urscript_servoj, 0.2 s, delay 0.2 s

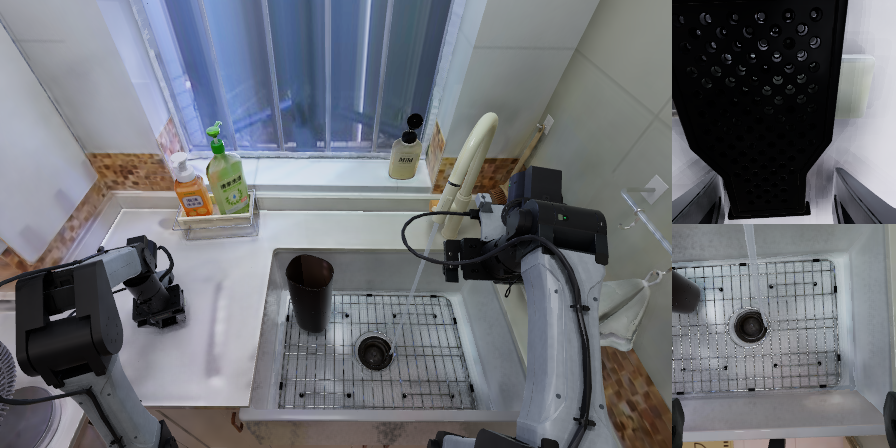R joints -14 78 97 -85 -7 -11, 273 -296 302, 42 2 -91, -2 -100 -3, 98. L joints 19 111 69 -49 1 -2, 318 354 13, -1 -2 -100, 35 -94 1, 55. Camera -76 -45 801, 67 -1 -74, 0 -100 1
servoj([-0.2391, 1.3641, 1.7000, -1.4836, -0.1200, -0.1852]) # right
rq_move(0) # right
servoj([0.3313, 1.9347, 1.2100, -0.8569, 0.0182, -0.0338]) # left
rq_move(112) # left

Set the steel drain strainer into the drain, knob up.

servoj([0.3367, 1.9401, 1.2200, -0.8665, 0.0055, -0.0247]) # left
rq_move(222) # left
